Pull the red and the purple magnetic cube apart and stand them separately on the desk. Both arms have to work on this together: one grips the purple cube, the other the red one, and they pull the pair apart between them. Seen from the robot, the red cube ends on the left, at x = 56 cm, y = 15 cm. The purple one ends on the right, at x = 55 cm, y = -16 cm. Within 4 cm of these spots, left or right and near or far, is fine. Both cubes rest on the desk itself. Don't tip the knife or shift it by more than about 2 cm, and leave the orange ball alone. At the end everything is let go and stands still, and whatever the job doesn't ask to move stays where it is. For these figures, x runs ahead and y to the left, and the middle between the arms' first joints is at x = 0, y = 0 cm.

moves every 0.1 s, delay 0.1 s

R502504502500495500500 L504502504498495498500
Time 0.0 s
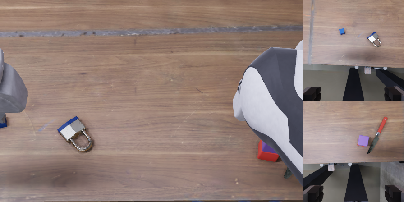C559 R552649328498600496600502498078e554560216 L424644329500600501600500505078e429560214

R504508505500489500500 L509504508496490496500
R508514509501482500500 L517508515493483492500
R511521513501477500500 L523512521490479490500
R513528516500474500500 L528515526488477489500
R512533517500473500500 L531517529486476489500
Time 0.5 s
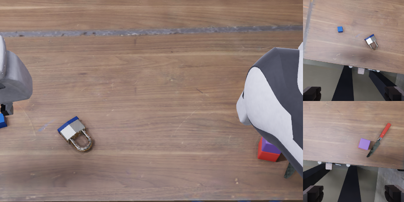C559 R554651331498600497599502517078e555559220 L429646333509600498597492523078e429558220

R512536517499472500500 L533518531486475489500
R512536517499471500500 L533518531486475489500
R512536517500471499500 L533517531486475489500
R512535517500471499500 L533517531486475489500
R512535517500472499500 L532516532486475489500
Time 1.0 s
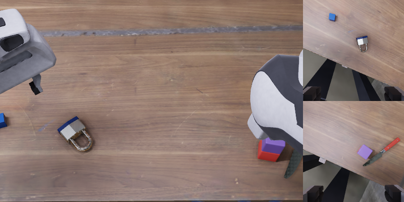C559 R559661336499600498587502548078e557555231 L440651343525596490583484553078e428554238

R511535517500472499500 L533517532487475489500
R511535518500472499500 L533517532487476489500
R511535518500471499500 L533517532487476489500
R512535518499471499500 L532517533488475489500
R512535519499471499500 L532518533488475489500
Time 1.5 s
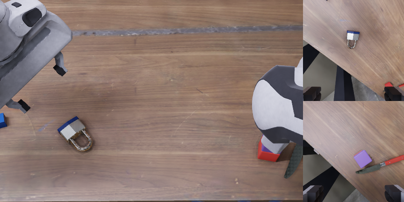C559 R562672341499600499567501575078e558554244 L451656352543589487560483578078e429554253

R512535519499472499500 L532518533489475489500
R511534518500474499500 L530517531489477490500
R508528515500480499500 L524515526491482493500
R506525513500482500500 L520513523492484494500
R505521511500484500500 L517511520494485494500
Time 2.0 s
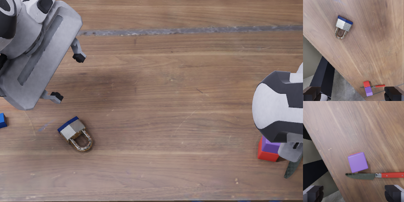C559 R566681345500600499543500591078e558554256 L460661361556582489536488592078e429555264

R504519510500485500500 L516509518495486495500
R503517509500487500500 L514508515495488495500
R502515507500490501500 L512507512496491497500
R502513507500491501500 L511507511496491497500
R502513507500491500500 L511507511497491497500
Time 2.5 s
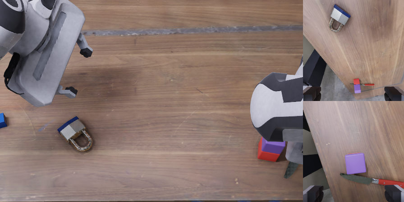C559 R567685347500600500529500596078e557555263 L463662365562578492523491597078e430557269

R502513507500491500500 L511507511496490496500
R502514506500491500500 L511507511496490496500
R502512506500493500500 L509506509497492497500
R501510505500495500500 L507505508498495499500
R501508504500497500500 L505504506499497500500
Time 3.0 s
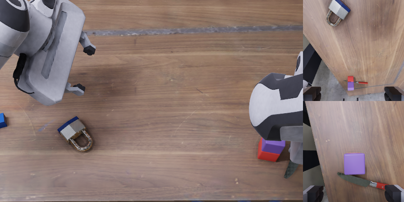C559 R568687348501600500520500598078e557555265 L465663367565575495515494599078e430557271

R500507504 L505504505
R500506503 L504504504
R500506503 L504504504
R500506503 L504504504
R500506503 L504504504
R500506503 L504504504
R500506503 L504504504
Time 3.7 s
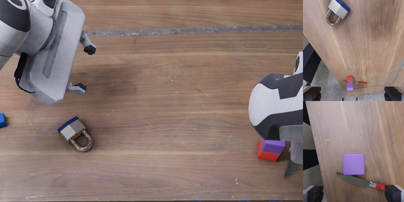C559 R568688348500600500519500598078e557555266 L466663368565576495514494599078e430557272

R500504502 L504503503
R500503502 L503502503
L502501502
hold
hold
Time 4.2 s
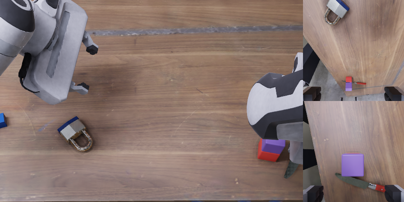C559 R568689349500600500519500598078e556556269 L467664368565576496513495599078e430558273

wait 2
R493507501
R486514503
R483527503
R482537503
R486541502
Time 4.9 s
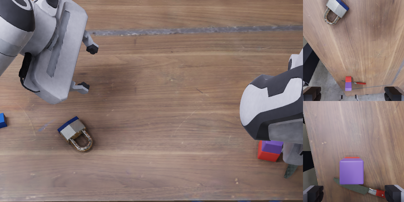C559 R564694350500600501519499598078e554557274 L467664369565575496513494599078e430558273

R491541502
R495533502
R498525503
R499515503
R500509503
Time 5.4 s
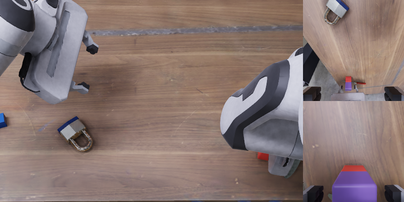C559 R562705350501600500519500598078e550562285 L467664369565575496513494599078e430558273

R500504502500500501460
R500501502500500501460
R499500501500500501460
R499499501500500501460
R499500500500500501460
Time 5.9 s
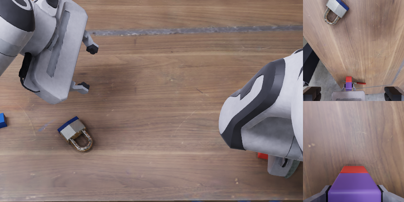C559 R562706350501600500519500598041e550563287 L467664369565575496513494599078e430558273

R499500500500500501460
R497490501 L502503499500499499500
R495481502 L505505499499498499500
R484471505500499505490 L509509499
R474462506500498510490 L512513498499497499500
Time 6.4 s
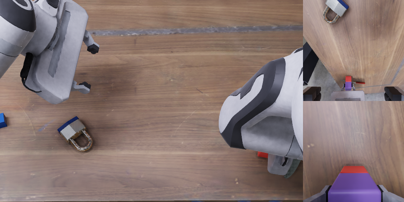C559 R561705351501600500518500598041e550562285 L468665369566575497511495599078e431558273

R472463505500498511490 L511512498
R465465506501497514490 L511513498499498499500
R461469506501497515490 L511513497499498499500
R460472507500496516490 L510513497499498499500
R457475509500496517490 L511513497499498499500
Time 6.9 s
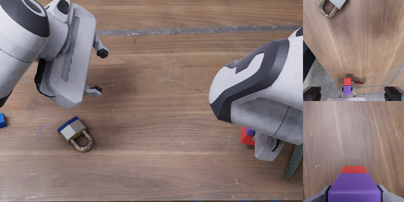C559 R549696355486599502515500599041e550559279 L473669369568574498508496600078e432559276

R456477510500495517490 L511514497499498499500
R457479511501495517490 L511513497
R456481511501495517490 L511514498499498499500
R455483512501495518490 L511514498
R457485512500495517490 L511513498499498499500
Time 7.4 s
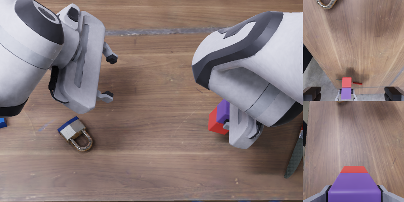C559 R532690359466594502510501599041e548559278 L477673369569573499504498600078e433560279

R456488514500495517490 L511513499
R455491516500495518490 L511513499500498499500
R456493516500495517490 L511513500
R459494515500495517490 L510512500500499499500
R464495514500495516490 L509511501
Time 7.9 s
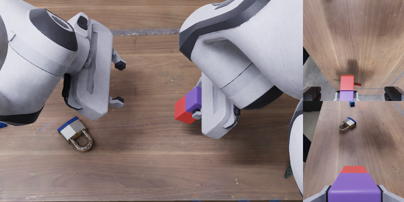C559 R515687364448586502505501600041e546560281 L482678368569572500500500600078e435562282

R469495513500495515490 L508510502501499499500
R474494511500496513490 L506508503
R481494509500497510490 L505506503
R484494507500497509490 L504505502
R486493506500497509490 L503504502502501499500
